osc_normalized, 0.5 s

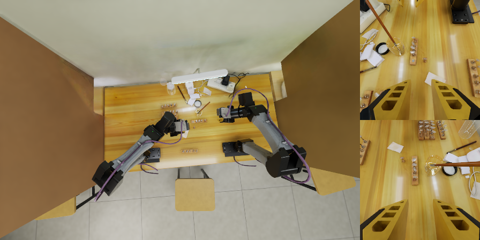R 205 -177 99, 5 68 -73, 100 -4 4, 36. L 156 46 102, 7 -73 -68, -100 -7 -3, 30. Camera 86 73 893, 14 -1 -99, -8 -100 0

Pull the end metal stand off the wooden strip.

[0.000, -0.007, 0.020, 0.003, 0.002, 0.001, 0.22, 0.005, 0.014, 0.023, -0.005, -0.003, 0.001, 0.35]
